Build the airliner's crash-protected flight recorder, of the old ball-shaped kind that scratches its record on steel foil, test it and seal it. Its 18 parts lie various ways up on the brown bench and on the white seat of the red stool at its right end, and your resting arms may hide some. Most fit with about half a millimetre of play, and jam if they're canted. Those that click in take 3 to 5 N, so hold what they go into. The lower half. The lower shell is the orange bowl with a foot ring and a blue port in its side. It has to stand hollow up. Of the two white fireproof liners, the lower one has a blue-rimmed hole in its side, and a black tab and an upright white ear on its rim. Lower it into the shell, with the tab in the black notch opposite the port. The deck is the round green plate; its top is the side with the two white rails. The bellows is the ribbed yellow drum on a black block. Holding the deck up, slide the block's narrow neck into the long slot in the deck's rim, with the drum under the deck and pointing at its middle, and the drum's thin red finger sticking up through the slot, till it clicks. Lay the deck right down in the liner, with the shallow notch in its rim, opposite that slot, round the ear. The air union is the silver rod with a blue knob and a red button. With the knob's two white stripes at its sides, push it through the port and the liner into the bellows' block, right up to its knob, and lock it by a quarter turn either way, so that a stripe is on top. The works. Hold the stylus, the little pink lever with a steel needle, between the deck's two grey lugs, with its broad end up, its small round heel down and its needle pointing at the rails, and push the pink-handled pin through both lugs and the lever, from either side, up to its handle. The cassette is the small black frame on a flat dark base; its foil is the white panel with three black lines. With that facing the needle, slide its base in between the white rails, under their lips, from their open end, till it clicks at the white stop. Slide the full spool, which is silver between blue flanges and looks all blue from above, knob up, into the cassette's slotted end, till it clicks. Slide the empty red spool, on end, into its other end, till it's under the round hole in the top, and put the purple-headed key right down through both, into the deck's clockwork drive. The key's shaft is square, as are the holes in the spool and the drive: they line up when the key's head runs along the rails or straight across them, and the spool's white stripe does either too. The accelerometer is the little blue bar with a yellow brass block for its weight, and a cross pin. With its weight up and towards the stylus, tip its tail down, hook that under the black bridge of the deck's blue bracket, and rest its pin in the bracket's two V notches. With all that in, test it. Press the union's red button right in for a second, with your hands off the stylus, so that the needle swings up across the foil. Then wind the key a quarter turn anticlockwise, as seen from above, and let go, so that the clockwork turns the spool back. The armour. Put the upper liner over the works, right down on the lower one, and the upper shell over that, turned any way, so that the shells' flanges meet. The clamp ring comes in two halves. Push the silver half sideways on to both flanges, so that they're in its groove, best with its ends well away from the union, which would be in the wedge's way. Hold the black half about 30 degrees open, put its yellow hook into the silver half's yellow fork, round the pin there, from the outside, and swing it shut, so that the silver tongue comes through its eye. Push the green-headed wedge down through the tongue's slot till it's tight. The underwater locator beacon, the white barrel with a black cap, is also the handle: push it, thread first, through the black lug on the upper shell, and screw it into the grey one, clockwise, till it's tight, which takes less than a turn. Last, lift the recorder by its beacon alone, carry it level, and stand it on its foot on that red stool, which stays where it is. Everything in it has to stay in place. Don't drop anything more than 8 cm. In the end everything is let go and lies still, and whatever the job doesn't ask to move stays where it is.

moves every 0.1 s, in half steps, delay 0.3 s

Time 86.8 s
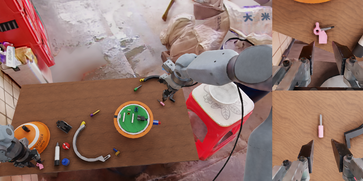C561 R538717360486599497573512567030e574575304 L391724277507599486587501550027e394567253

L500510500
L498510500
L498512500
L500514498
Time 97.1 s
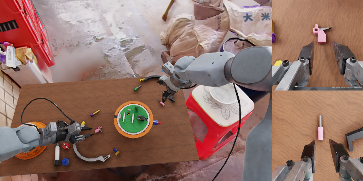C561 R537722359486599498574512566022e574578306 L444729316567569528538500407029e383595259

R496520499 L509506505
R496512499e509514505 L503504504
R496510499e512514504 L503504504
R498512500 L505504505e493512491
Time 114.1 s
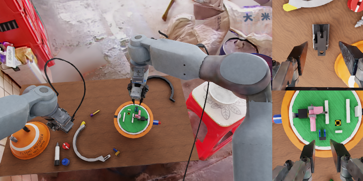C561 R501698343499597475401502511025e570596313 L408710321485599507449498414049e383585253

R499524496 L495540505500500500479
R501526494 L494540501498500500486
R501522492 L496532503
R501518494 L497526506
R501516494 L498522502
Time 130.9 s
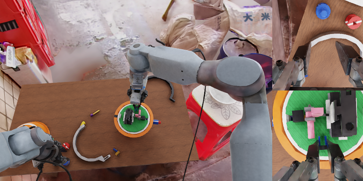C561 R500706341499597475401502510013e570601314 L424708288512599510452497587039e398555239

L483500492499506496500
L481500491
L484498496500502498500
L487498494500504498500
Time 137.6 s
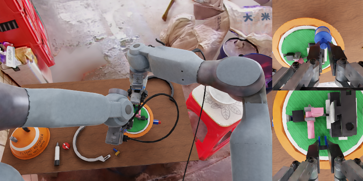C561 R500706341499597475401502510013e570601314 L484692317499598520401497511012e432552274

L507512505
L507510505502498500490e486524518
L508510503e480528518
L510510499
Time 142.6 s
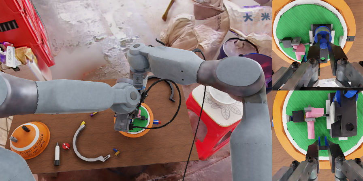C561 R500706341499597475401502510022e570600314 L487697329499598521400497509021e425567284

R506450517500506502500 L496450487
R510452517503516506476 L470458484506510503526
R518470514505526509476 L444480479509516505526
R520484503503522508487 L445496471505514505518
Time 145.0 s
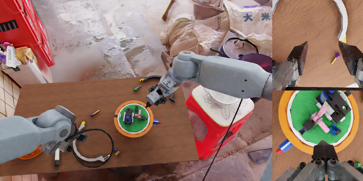C561 R511697338459590488432479571000e612597298 L437705311503598522415491552049e391567249

R515502496495516507500 L457510490494508499500e529474512
R517500496494522511500 L446514483490518499500e538468521
R521500497492522513500 L430516483489514505500
R521500493490524515500 L439514486492512503500
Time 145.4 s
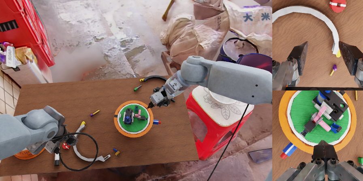C561 R513697337451587491443477579000e619599293 L427708308505599515421494561049e394563249

R525500493488528517500 L447516485490512501500
R519502494493518511500 L467510492494506501500e510496513
R519502494491518511500 L486502500e511494509
R521498495488524519500
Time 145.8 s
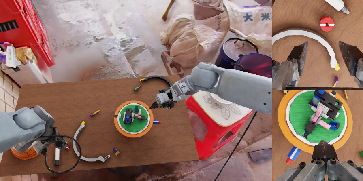C561 R517696336440580494461477589000e626602287 L415712304504600507429498570049e398560251

R529500496485528520500
R527502491483528522500
R525500491481526522500
R525502491482522518500
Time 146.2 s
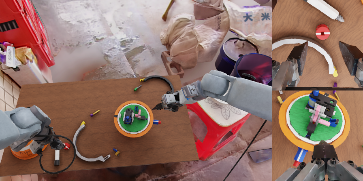C561 R520696335431572498478481596000e633607279 L413712304503600507429498571049e399560253

R519502496488514513500
R517502496491512511500
R516502498491514511500
R518502498491514511500
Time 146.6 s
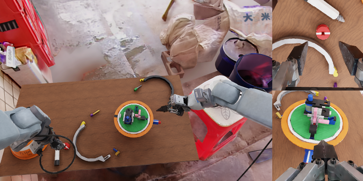C561 R523695333422562501494491599000e639611271 L413712304504600506429498571049e399560253

R514502498493510509500
R514502498493512509500
R516502498491514511500
R514502498493508507500
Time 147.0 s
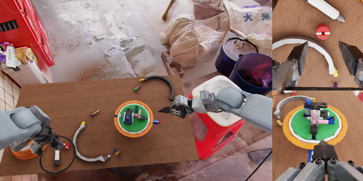C561 R525695332417556503502497600000e641613268 L413712304504600506429498571049e399560253

R508504499
R506502503
R508502503
R507500505
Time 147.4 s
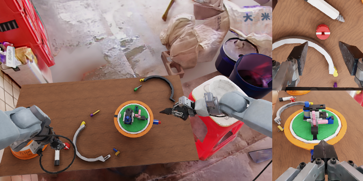C561 R527695331415552505507502600000e642614265 L413712304504600507429498571049e399560253

R507500505
R504500502
hold
hold
hold
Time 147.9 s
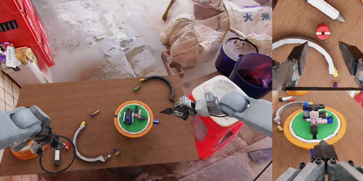C561 R527695332415552506508502600000e642614265 L413712304504600507429498571049e399561253

L500522502500498500492
L501540504500498498492
L502540500500500498495
L500532502
L500528502
L498524500e503514523
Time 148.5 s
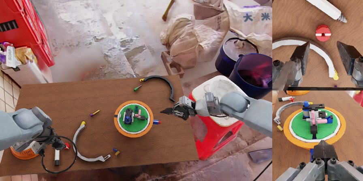C561 R527695332415552506508502600000e642614265 L414718304505600507429498570042e398564256

L498520500e505510521
L498512500
L498512500
L500512502
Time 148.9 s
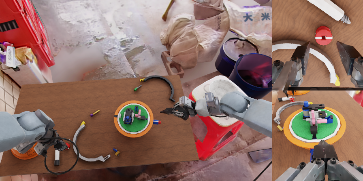C561 R527695332415552506508502600000e642614265 L414722305505600507429498570042e397567259

L500514500
L500516500
L500514500
L500508502
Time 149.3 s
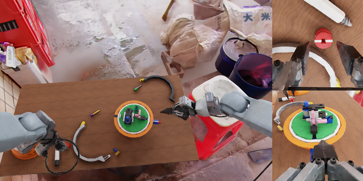C561 R527695332415552506508502600000e642614265 L414724305504600507429498570042e397568261

hold
L500502500500500500460
L500502500500500500460
L500502500500500500470
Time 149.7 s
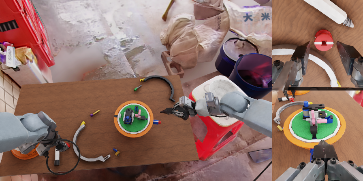C561 R527695332415552506508502600000e642614265 L414726305504600507429498570042e397569262

L500500500500500500472
L500500500500500500472
L500502500500500500472
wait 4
L506474501
L512448502502498500490
L545436510508496499490
L577438512512494498490
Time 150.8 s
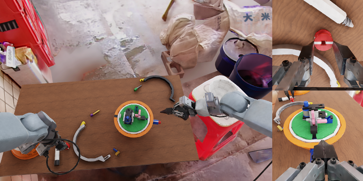C561 R527695332415552506508502600000e642614265 L414724305504600507429499570029e398568260

L585450513512494498490e528464489
L575464516510494499490e531472506
L566472519508494501490
L543482512
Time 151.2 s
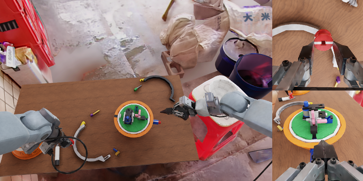C561 R527695332415552506508502600000e642614265 L426712307505599514425494565029e400561256

L542484520504494501490
L549484530504484502490
L562482536504486501490
L539488523502492500490
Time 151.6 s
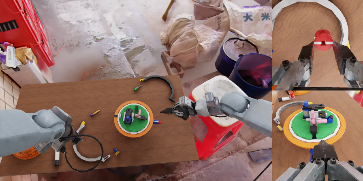C561 R527695332415552506508502600000e642614265 L435708311503598519421491560029e405558258

L537488529502490502490e541488527
L546486536502484502490e556486537
L556480548506484503490
L536488531504490502490
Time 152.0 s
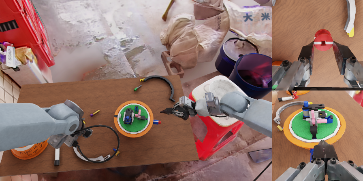C561 R527695332415552506508502600000e642614265 L445705317500598520414490551029e411557264

L536484531502492500490
L544478536502484502490
L554472549504484502490
L536482531502492500490
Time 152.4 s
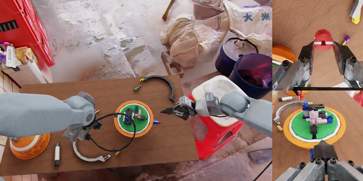C561 R527695332415552506508502600000e642614265 L453702323497598521410488541029e421555270

L530478532502490500490
L540472535500484502490
L552464549502484502490e530502518
L532476534502492500490e500510512
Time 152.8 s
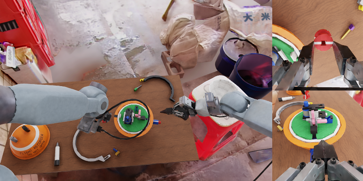C561 R527695332415552506508502600000e642614265 L461698330494597522406487531029e428554273

L543466540500488498490
L558448552498476500490
L570452567500480498490e535514527
L561468560499486496490e510530536
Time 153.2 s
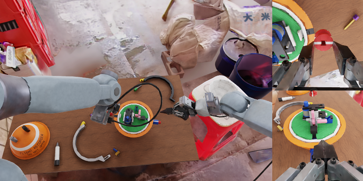C561 R527695332415552506508502600000e642614265 L469692336491598519403487520029e433554277

L559484544495488493490
L550512531495494493490
L536534519493500493490e484558544
L526542505491502493490e466566544
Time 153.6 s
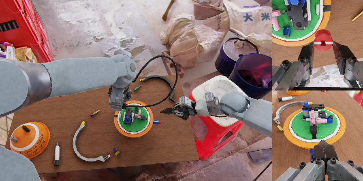C561 R527695332415552506508502600000e642614265 L482685346491598516401490508029e438558282

L526534505493500491490
L520520505495500495490
L508516503e480536518
L506518503e472540517
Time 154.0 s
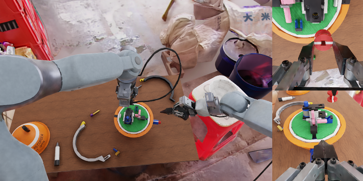C561 R527695332415552506508502600000e642614265 L488692349496599511400495508029e437567289

L506520499
L506514499498502498490
L502512502
L502512502e481528510
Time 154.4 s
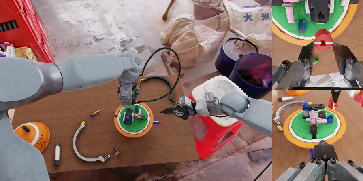C561 R527695332415552506508502600000e642614265 L489696349497599509400496508029e434573292

L502512500e479532509
L506512499
L504506501
hold
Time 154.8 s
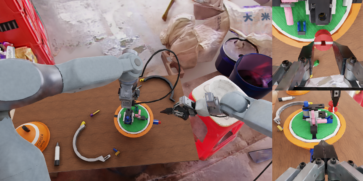C561 R527695332415552506508502600000e642614265 L489699349497600509400496509029e433577293

hold
hold
hold
hold
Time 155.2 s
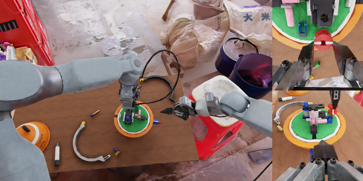C561 R527695332415552506508502600000e642614265 L489699349497600509400496509029e431579294

L501500494500500498509
L500502488
L498504484
L499500490
L499502494e484516502
L497504496e481522504
L500506488
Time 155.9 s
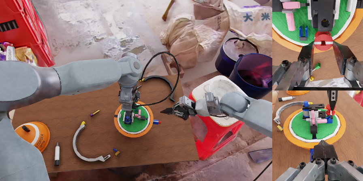C561 R527695332415552506508502600000e642614265 L489700347498600509400497509029e430579294

L500502484
L500500488
L499500492
L499500496
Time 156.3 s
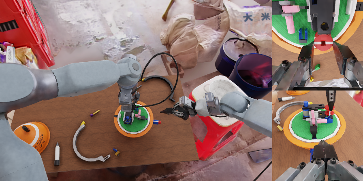C561 R527695332415552506508502600000e642614265 L489701346498600510400498508029e428581294

L499500496
L499500496
hold
hold
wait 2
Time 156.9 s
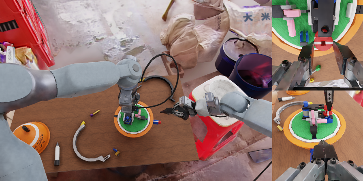C561 R527695332415552506508502600000e642614265 L489701345498600509400497509029e427581293

hold
L497500494
L496500485
L498500486
L500500488
L500500488
L497500490
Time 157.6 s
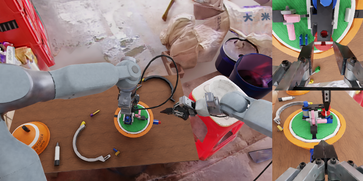C561 R527695332415552506508502600000e642614265 L489701343498600509400497509029e426580293

L497500490e488508498
L499500490e488510498
L505502493
L504500497
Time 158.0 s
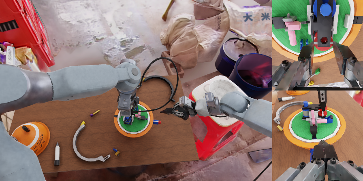C561 R527695332415552506508502600000e642614265 L488700341498600509400497508029e425580292

L502500500
hold
hold
L500500502500500500514
